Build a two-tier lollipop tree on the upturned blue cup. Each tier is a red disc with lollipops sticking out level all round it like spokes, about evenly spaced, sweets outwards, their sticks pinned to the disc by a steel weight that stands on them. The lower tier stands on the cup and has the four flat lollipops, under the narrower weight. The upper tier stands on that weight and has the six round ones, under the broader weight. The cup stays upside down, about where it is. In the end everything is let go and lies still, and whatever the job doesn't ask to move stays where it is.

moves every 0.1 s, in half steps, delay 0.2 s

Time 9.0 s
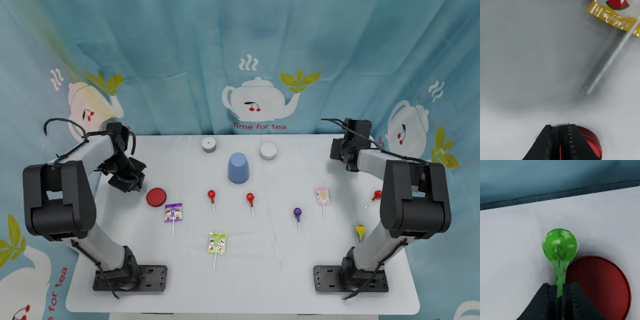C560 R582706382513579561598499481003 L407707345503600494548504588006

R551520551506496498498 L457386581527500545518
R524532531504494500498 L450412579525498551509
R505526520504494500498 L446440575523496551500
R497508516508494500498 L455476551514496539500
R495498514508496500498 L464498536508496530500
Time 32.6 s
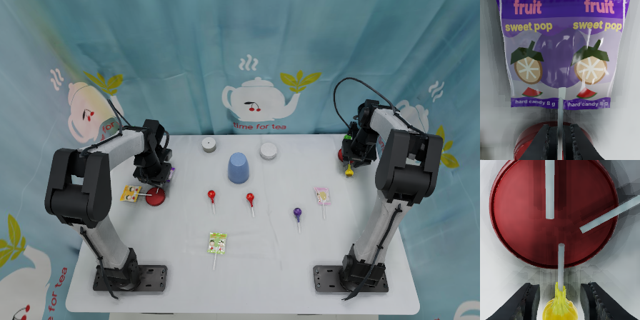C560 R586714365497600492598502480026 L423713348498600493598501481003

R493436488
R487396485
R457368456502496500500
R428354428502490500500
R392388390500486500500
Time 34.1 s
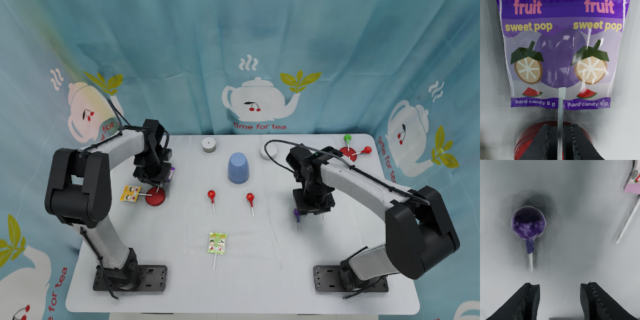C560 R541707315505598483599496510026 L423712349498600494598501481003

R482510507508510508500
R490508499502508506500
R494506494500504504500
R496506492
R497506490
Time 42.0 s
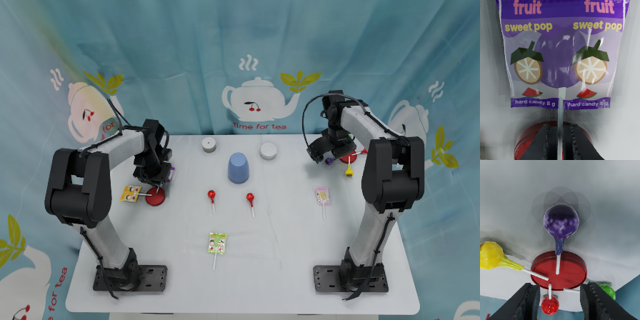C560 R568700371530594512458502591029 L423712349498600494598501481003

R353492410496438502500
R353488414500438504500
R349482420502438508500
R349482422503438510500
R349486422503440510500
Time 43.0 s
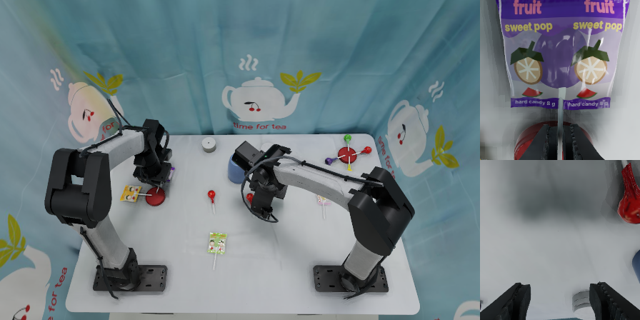C560 R509702336515595528404507528038 L423712349498600494598501481003

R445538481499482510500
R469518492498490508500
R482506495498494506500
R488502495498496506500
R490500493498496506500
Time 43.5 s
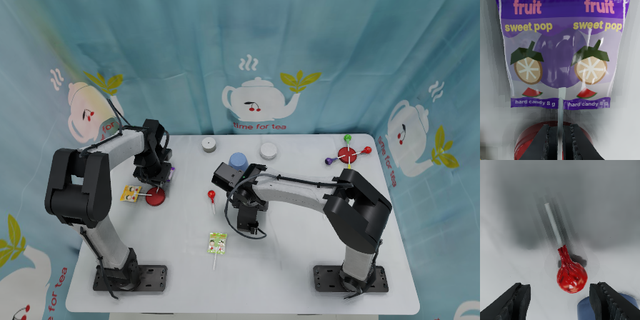C560 R499709332510595529401505516038 L423712349498600494598501481003

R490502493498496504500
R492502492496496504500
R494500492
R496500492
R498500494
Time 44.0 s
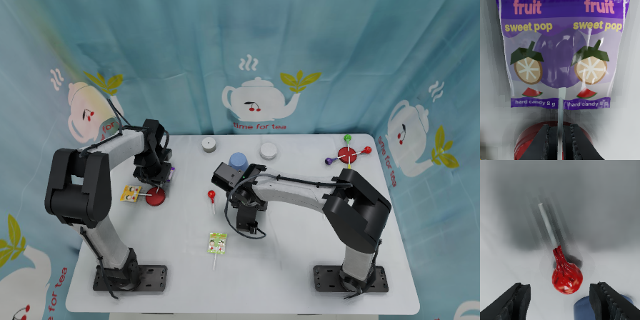C560 R498709332508595529401504515038 L423712349498600494598501481003

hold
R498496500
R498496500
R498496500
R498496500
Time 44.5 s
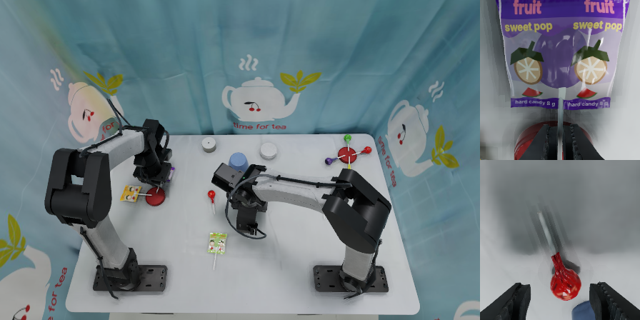C560 R498709331507596528401503514038 L423712349498600494598501481003

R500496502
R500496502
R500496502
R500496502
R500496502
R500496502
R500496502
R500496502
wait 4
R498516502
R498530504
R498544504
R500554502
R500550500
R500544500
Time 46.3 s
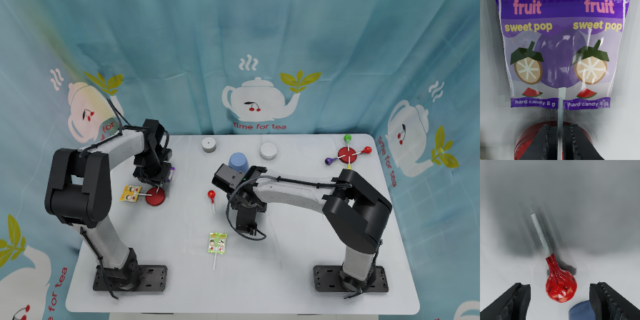C560 R497711332505596529401501514038 L423712349498600494598501481003

R502532500
R502526500
R504526498
R508526496498500494500
R508526496498500494500
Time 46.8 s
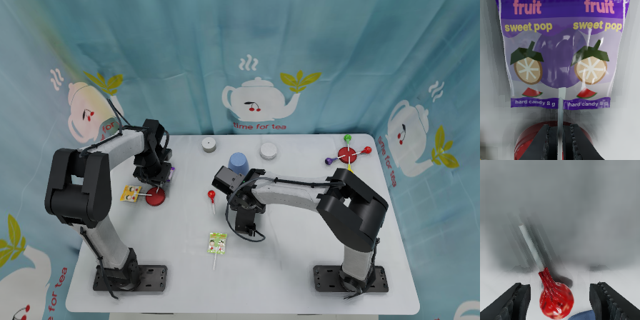C560 R496714332504595530401500514038 L423712349498600494598501481003

R508526496496500492500
R506522496496500494500
R504512498
hold
hold
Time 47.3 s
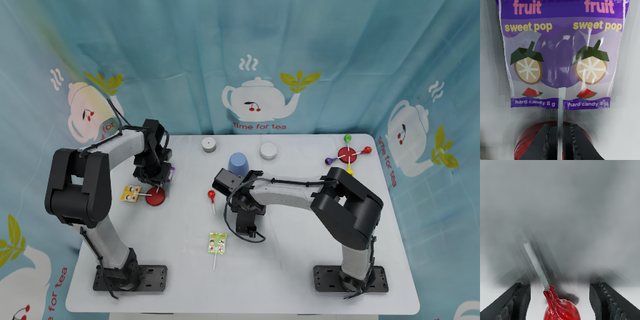C560 R497717332507596528401503514038 L423712349498600494598501481003

hold
R500490500
R500482500
R500458500
R500432500
R496426502
R494428504
R500450502
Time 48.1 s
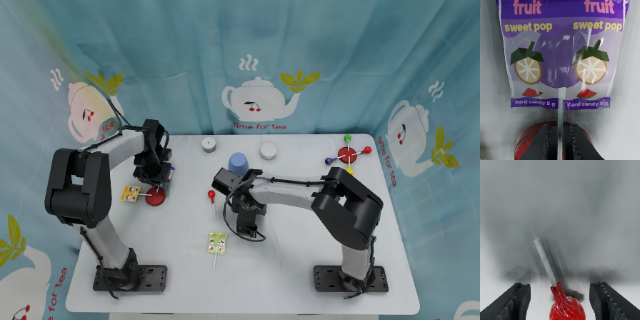C560 R497713331508596527401504514038 L423712349498600494598501481003

R504468500
R502476500
R496474500
R494474502
R494476504
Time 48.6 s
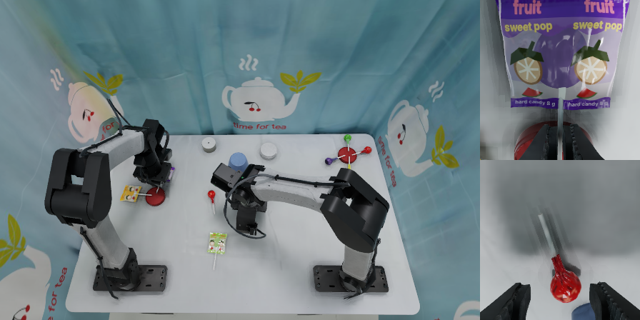C560 R498710331509596527401505514038 L423712349498600494598501481003

R496482504
R498492502
hold
hold
hold
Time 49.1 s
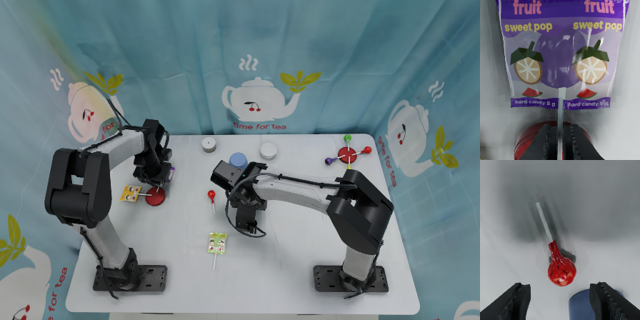C560 R497706332507596528401503514038 L423712349498600494598501481003

hold
R498528500
R500554502
R500566502
R506574498
R504562498
R504546500
R504534498
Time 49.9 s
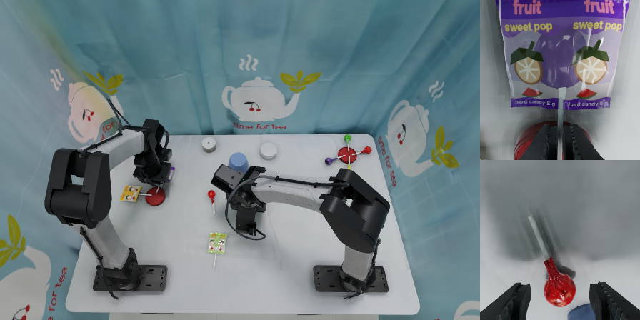C560 R497713332506596528401502514038 L423712349498600494598501481003

R508532496
R512532495
R512532493498500494500
R514530493498500494500
R514530493496500492500
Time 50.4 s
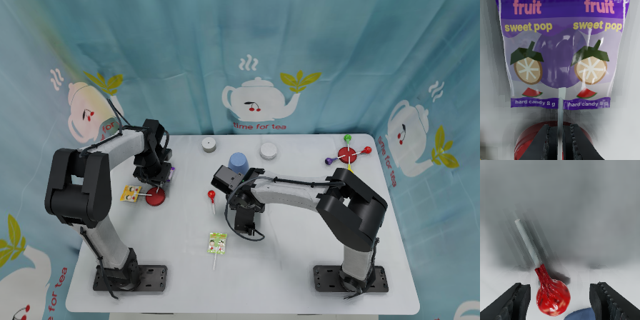C560 R496713333504595530401500514038 L423712349498600494598501481003

R512526493496500494500
R506516496
R502504498
hold
hold
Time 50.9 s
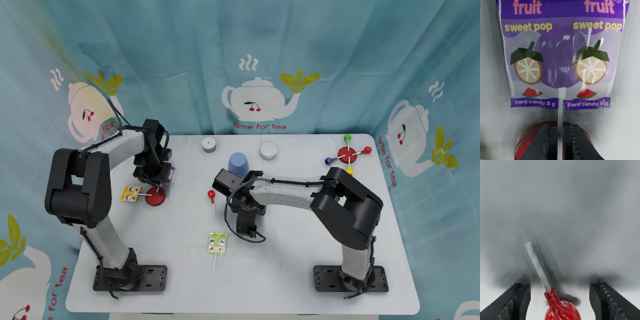C560 R497717331507596528401503513038 L423712349498600494598501481003

hold
R500498502500500500462
R500496502500500500462
R500498502500500500484
hold
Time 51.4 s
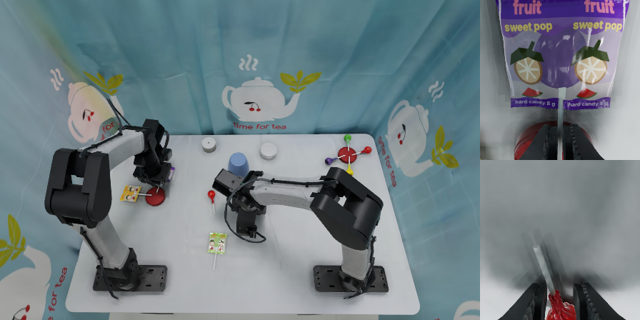C560 R497717331507596528401503513003 L423712349498600494598501481003

hold
R500496500
R500486502
R502476502500502500498
R525440511500518500498
R545406519500532502498
R590394535498562504498
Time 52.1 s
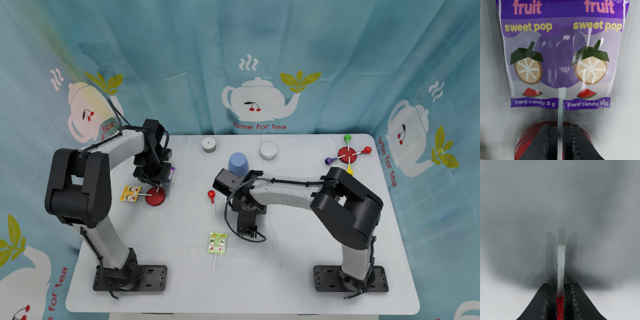C560 R499716332509596527401505514003 L423712349498600494598501481003

R627400543496584506498
R657438543490600505498
R666470539488608505498
R662486535488610507498
R656492533491610511498
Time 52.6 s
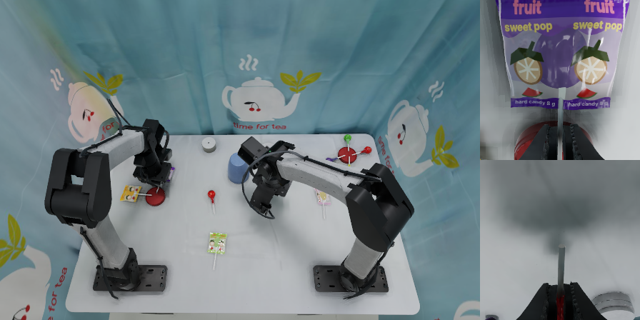C560 R520702343517596520417503556003 L423712349498600494598501481003

R652492533495612512498
R648490538497610512498
R643488544499610514498
R639492550501610514498
R639508550501610514498
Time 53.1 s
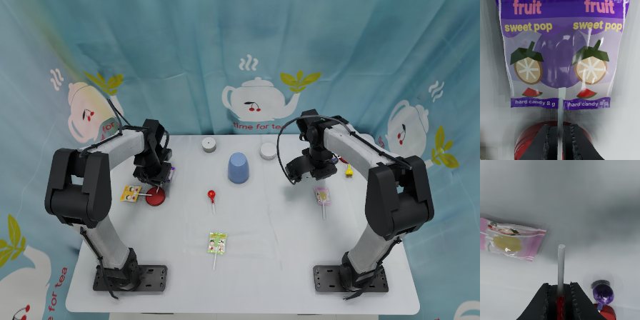C560 R556701353521598501477503597003 L423712349498600494598501481003

R637518548501610514498
R625532547503604514498
R615542546505598514498
R576548534505574512498
R548550527504554508498
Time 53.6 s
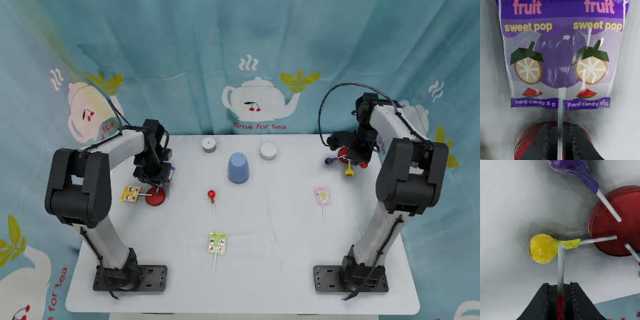C560 R591705364511599491552502585003 L423712349498600494598501481003

R513542523504532506498
R491536527506516504498
R487524527508510504498
R485516525508506504498
R485512519506504504498
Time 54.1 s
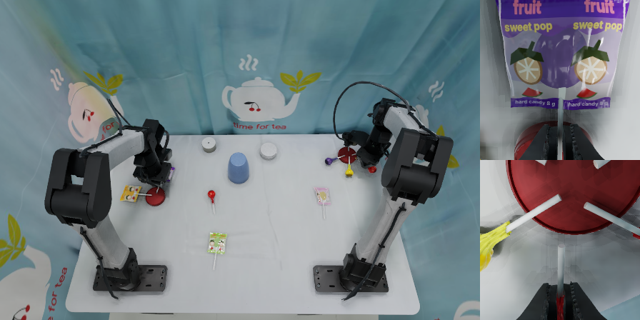C560 R599713365506599488570504571003 L423712349498600494598501481003

R487510513
R486510509
R488508507
R488508507
R488508505
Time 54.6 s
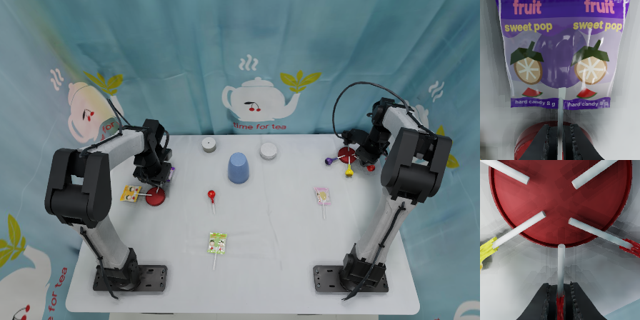C560 R598714367506599491571502570003 L423712349498600494598501481003

R492506502
R496502502
hold
hold
hold
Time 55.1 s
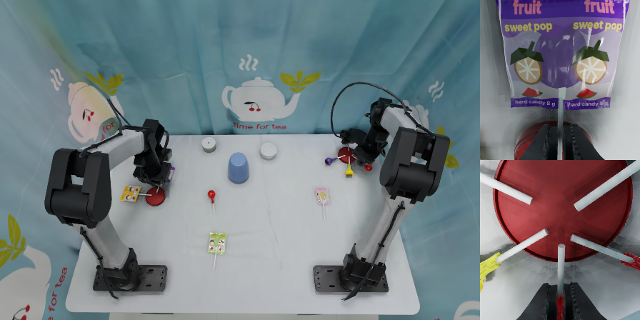C560 R597715368504600491572503570003 L423712349498600494598501481003

R500500498498500500524
R500500498498500500524
R500498498500500498517
R500496500
R500484500
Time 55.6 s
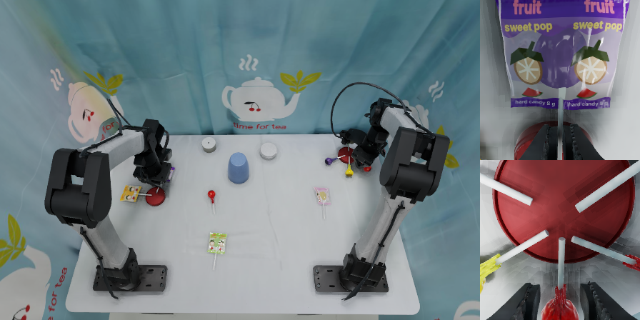C560 R597715368504600491572503570025 L423712349498600494598501481003

R502474500
R496442498
R490410499502500500500
R457406490508506504500
R425412478514510507500
R378438463519516515500
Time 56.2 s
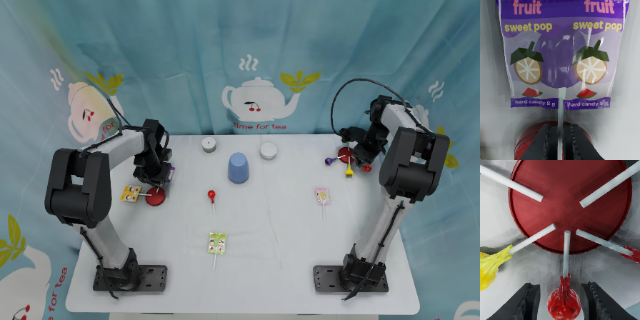C560 R596711368504599490572504570025 L423712349498600494598501481003

R349464452521522519500
R335482457525528523500
R334486469531532522500
R337482481537536522500
R337478487539538522500
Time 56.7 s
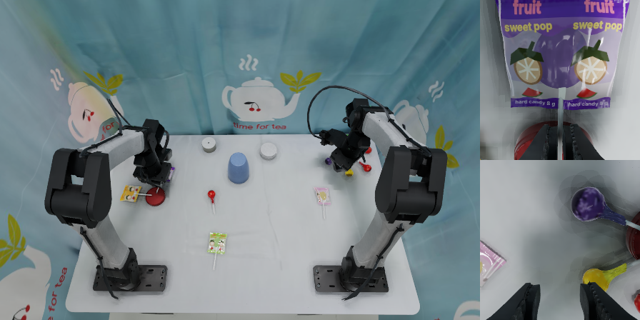C560 R570704358496600497576505565025 L423712349498600494598501481003

R337478489541540522500
R339478491541542524500
R339480493541544524500
R343478495543546522500
R346474499545546519500
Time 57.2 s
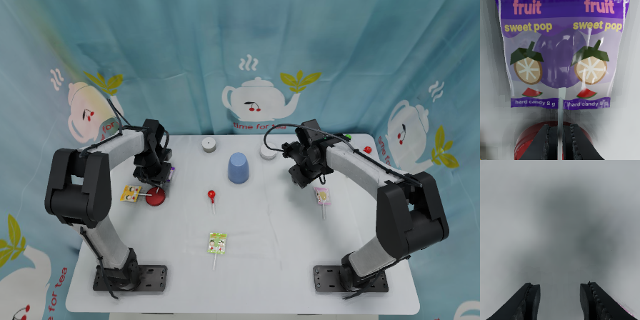C560 R531704346486598515583504555025 L423712349498600494598501481003

R346472499547548521500
R348472503547550521500
R348478505545550519500
R342472509547550519500
R338464511551550523500
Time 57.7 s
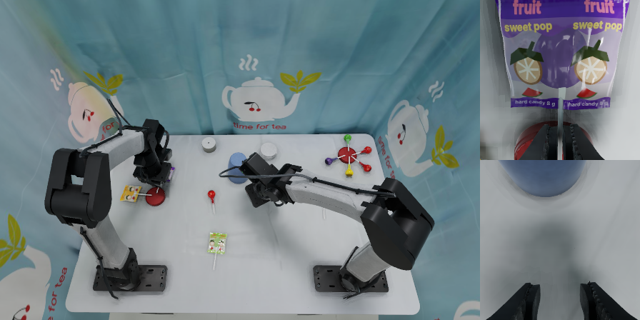C560 R499706337485593535590499543025 L423712349498600494598501481003

R359482514547546521500
R385504515543542520500
R431510522535534514500
R461504526529526512500
R482482533523520513500
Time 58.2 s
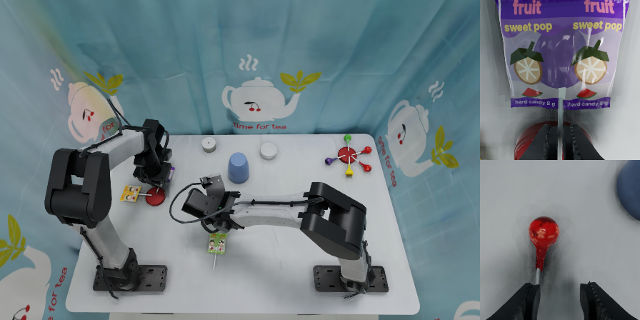C560 R472709332487584553596497529025 L423712349498600494598501481003

R484468533521514513500
R486466531519512513500
R488470529517508511500
R489472527515508509500
R489474525514506507500
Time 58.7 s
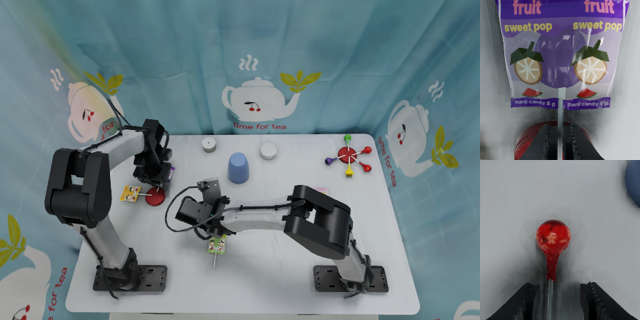C560 R470712333489581558598498521025 L423712349498600494598501481003

R491476521512506505500
R493482514508504506500
R496488508506502504500
R500496504
hold
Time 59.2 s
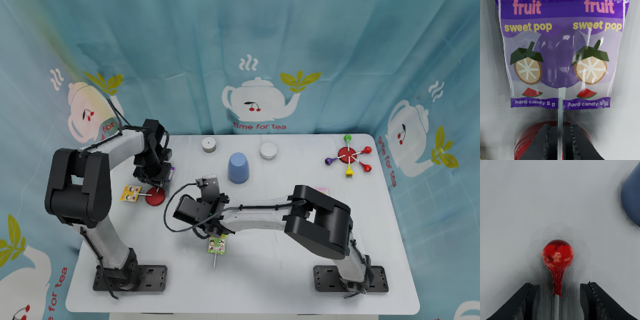C560 R469709335488577563598500519025 L423712349498600494598501481003

hold
hold
R504502498
R504502498
R504502498
R504502498
R504502498
R504502498
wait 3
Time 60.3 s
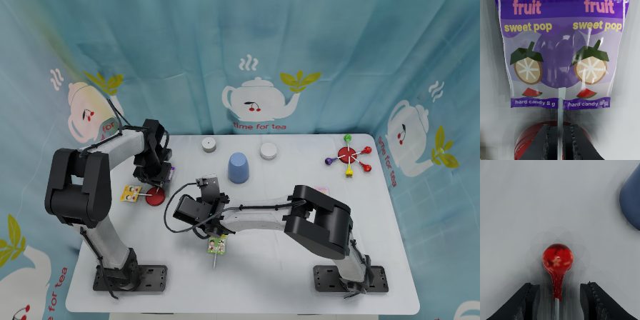C560 R469709336488576564598500519025 L423712349498600494598501481003

hold
R498514494
R497530490
R495540490
R496548492498502500500
R496544494
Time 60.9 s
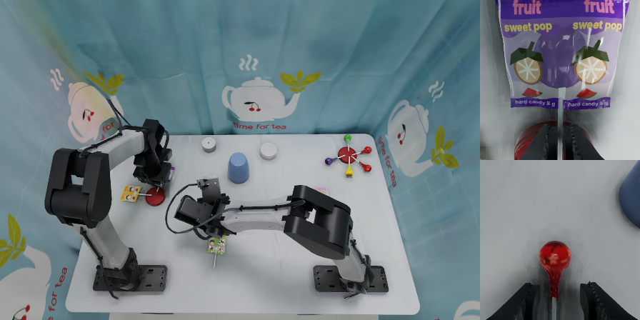C560 R470710335488576564598500519025 L423712349498600494598501481003

R498544494
R500534494
R498528494
R498526494
R500526494
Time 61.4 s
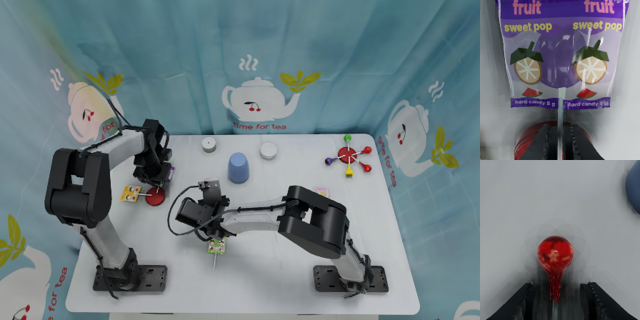C560 R469713335488576564598501518025 L423712349498600494598501481003

R500526494
R502526494
R500522494
R498510494
R498502496
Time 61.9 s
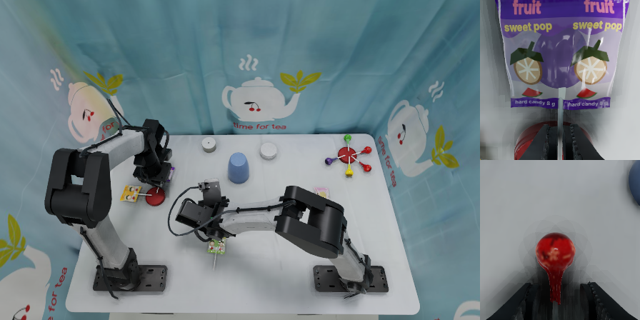C560 R469715335489576563598500517025 L423712349498600494598501481003

hold
hold
hold
R500502498500498498474 L500500500500500500524
R500502498500498498474 L500500500500500500524
R500502500500500498491 L500500500500500500517
